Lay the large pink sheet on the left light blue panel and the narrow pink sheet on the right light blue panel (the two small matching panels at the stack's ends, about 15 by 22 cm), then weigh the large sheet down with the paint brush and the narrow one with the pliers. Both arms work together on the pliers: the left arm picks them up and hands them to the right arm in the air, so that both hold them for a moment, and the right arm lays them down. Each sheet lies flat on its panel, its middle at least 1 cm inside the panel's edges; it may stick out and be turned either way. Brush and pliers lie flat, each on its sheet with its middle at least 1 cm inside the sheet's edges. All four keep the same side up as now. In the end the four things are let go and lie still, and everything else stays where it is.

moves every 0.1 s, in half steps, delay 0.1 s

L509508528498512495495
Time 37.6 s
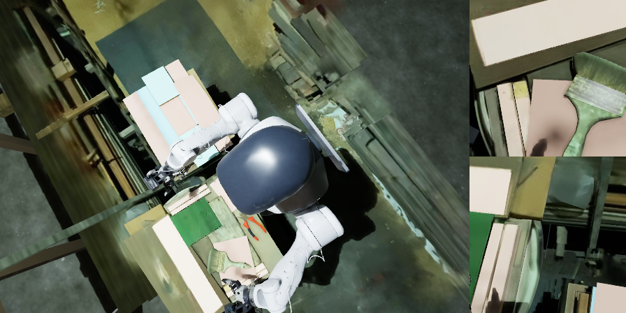C581 R404775255439554443433503575121e496774338 L488777135423559475467498594121e587767206

L516516557498524490495
L516516553498522490500
L518516554496522489494
L519518565497526488495
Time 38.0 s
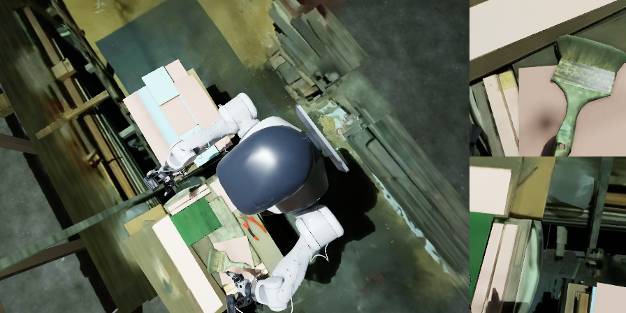C581 R404775255439554443433503575121e496774338 L491779144424563484480501598116e591766206

L515516555499522488500
L516516553498522490494e541480487
L520516564496528489494e549474484
L519518556496524489500
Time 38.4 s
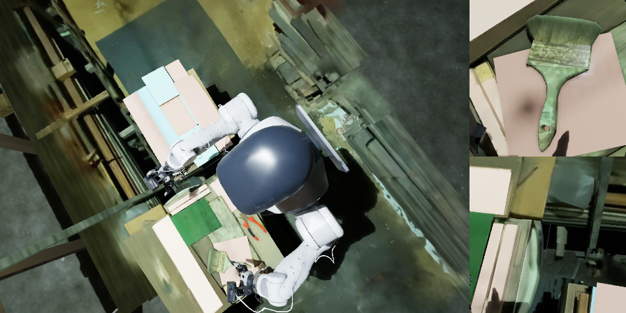C581 R404775255439554443433503575121e496774338 L494782156427568496497503600109e598763206

L517518556497522488494
L521518566497526488494
L517514556498524490500e540468474
L517516556498524490494e541462466
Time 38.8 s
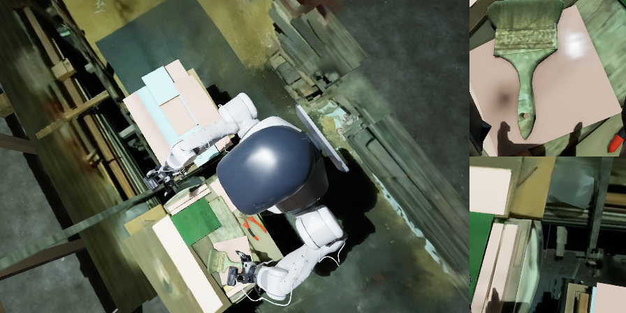C581 R404775255439554443433503575121e496774338 L498785168433574506515505599102e605759204

L522520563497526488495
L517516556498522490500
L517516556498522490494e522470470
L521518566497528488494e522464460
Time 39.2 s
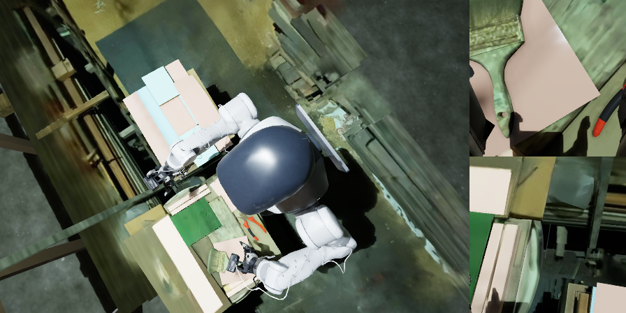C581 R404775255439554443433503575121e496774338 L501788179440578515531506595096e610754199

L519516556499522488500
L517514556498522490494
L519516565497528488495e506472461
L517512556498524490500e504468456
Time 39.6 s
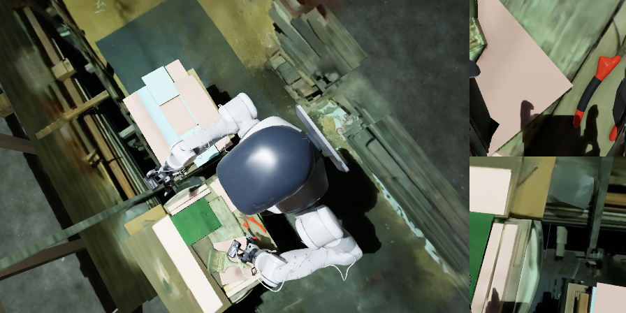C581 R404775255439554443433503575121e496774338 L505792191450583523547504588089e613749193

L516514553498522490494
L518520563498524490494
L514514552499520493500
L512520547500520496500e492484470
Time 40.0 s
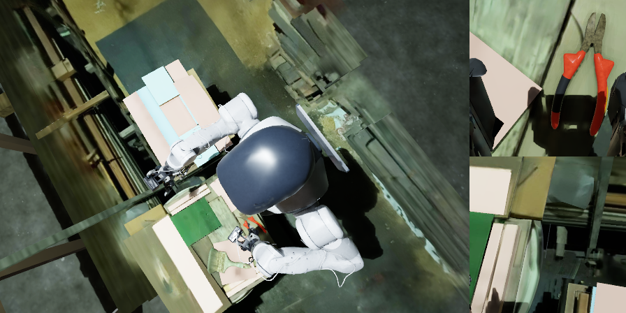C581 R404775255439554443433503575121e496774338 L508795202460587529561501579083e612746187

L511528544497518497500e490484469
L513532539498514495500
L505516524502508496500
L502516516501506498494
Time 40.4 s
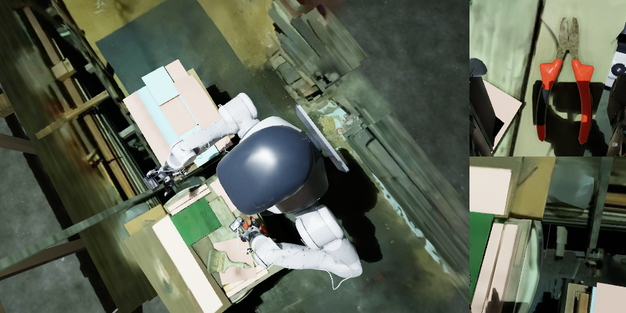C581 R404775255439554443433503575121e496774338 L511800210466588532569500572082e611744183

L502520516500506500494e497496492
L504520520502506501500e498494490
L504518511
L504514511501504498500
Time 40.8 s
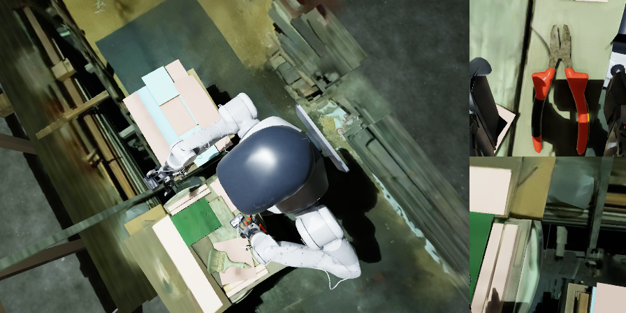C581 R404775255439554443433503575121e496774338 L511803213467588534572501569077e610744182

L503512512
L502512510
L502512510500504500500e497492488
L504512511e497490483
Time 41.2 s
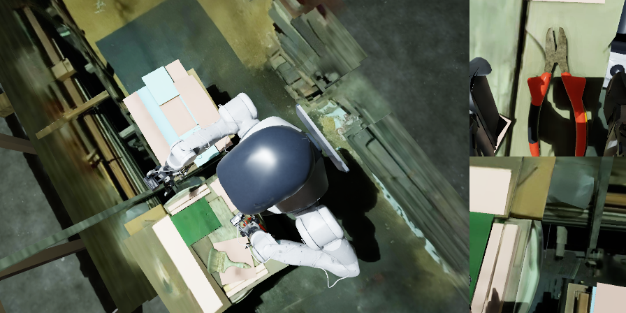C581 R404775255439554443433503575121e496774338 L511806215468588535574500568077e609745183

L502508501
hold
hold
hold
